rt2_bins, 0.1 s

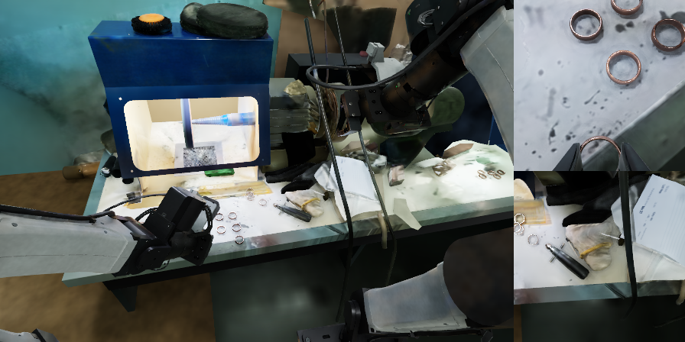R 277 -288 323, 48 2 -88, 1 -100 -1, 98. L 253 36 36, 52 -33 -79, -55 -84 -1, 22. Camera -84 -3 569, 72 -17 -68, -16 -98 8

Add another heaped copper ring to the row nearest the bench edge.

0 128 128 128 128 128 128 0 126 123 121 129 130 123 226
